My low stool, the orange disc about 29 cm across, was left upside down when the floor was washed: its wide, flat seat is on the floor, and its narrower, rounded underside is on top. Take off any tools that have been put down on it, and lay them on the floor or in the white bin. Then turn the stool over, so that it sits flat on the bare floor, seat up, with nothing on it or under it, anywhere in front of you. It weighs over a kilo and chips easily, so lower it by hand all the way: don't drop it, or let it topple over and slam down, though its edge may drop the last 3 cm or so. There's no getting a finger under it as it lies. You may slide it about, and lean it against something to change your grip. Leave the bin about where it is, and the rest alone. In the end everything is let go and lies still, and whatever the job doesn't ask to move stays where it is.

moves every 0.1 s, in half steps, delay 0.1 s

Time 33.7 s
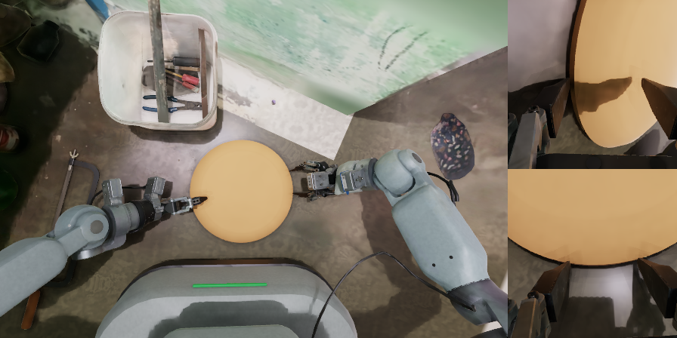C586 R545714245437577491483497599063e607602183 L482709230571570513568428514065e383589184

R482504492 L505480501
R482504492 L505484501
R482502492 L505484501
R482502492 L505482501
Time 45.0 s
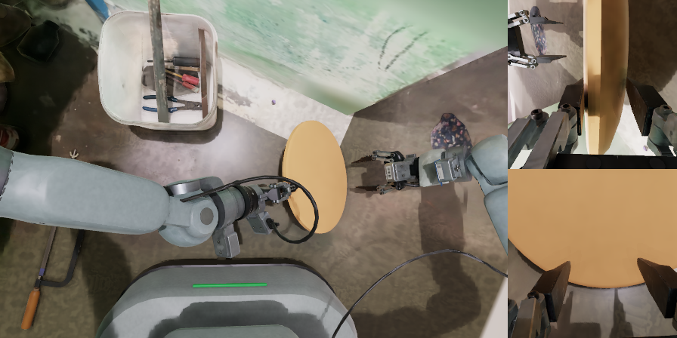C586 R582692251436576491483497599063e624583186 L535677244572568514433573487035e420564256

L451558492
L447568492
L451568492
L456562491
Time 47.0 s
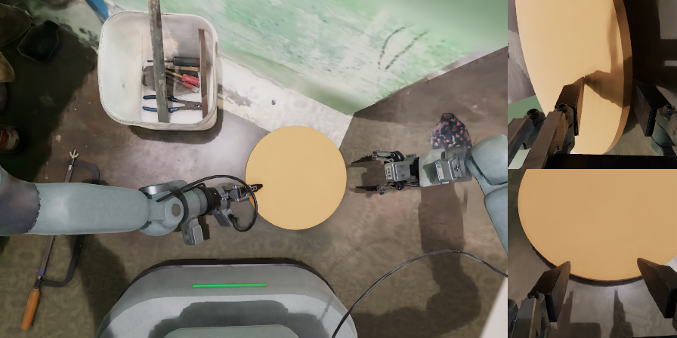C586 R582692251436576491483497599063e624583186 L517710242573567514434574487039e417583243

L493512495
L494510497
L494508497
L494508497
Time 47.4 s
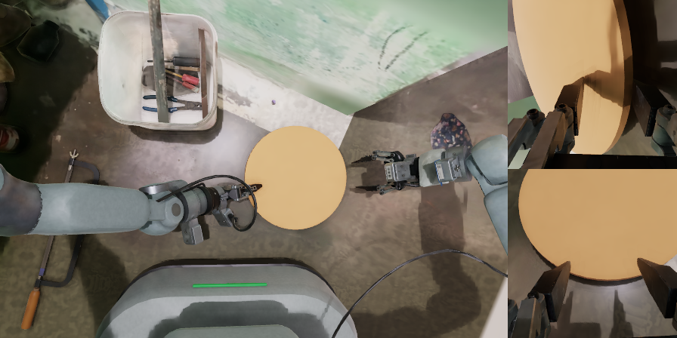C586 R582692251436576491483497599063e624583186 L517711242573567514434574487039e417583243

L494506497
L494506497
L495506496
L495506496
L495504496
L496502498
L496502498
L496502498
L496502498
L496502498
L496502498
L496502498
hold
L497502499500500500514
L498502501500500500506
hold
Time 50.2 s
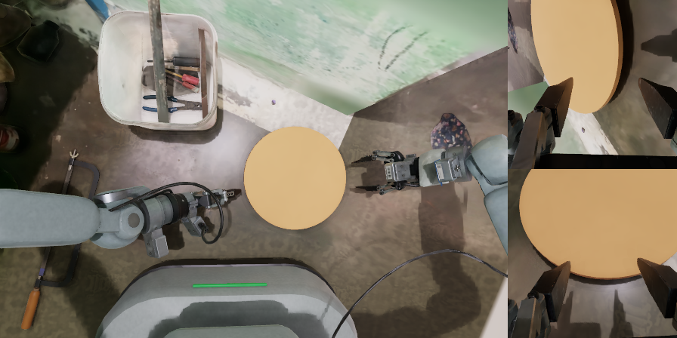C586 R582692251436576491483497599063e624583186 L500694239573567515434574487060e401568243

L495480491e480488489
L503496494
L502498496
L500500496
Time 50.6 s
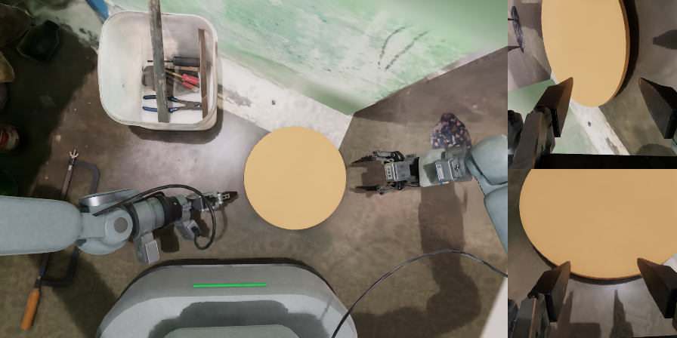C586 R582692251436576491483497599063e624583186 L498689238573567514434574487060e396563241

hold
hold
hold
hold
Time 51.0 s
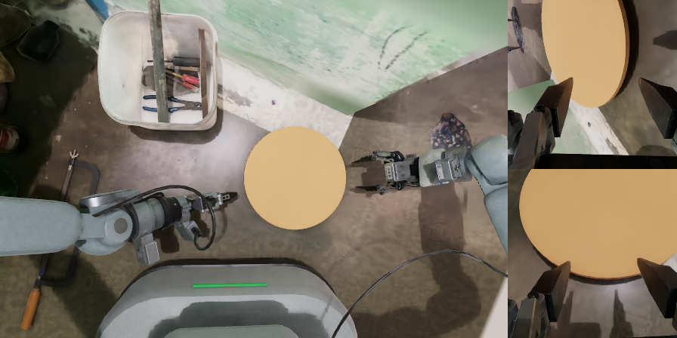C586 R582692251436576491483497599063e624583186 L498689238573567514434574487060e396563241

hold
hold
hold
hold
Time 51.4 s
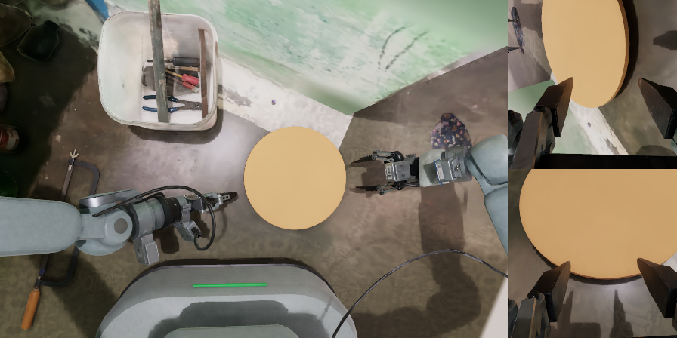C586 R582692251436576491483497599063e624583186 L498689238573567514434574487060e396563241

hold
hold
hold
hold
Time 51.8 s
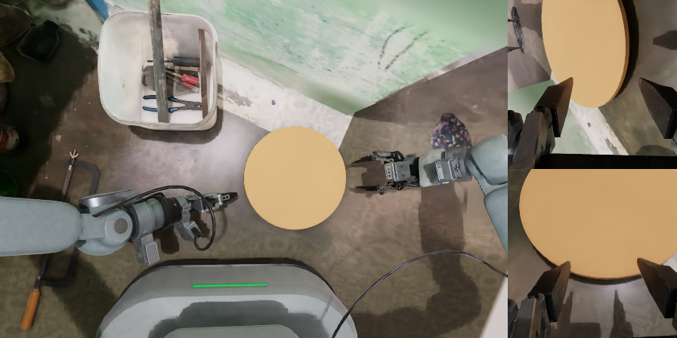C586 R582692251436576491483497599063e624583186 L498689238573567514434574487060e396563241

done
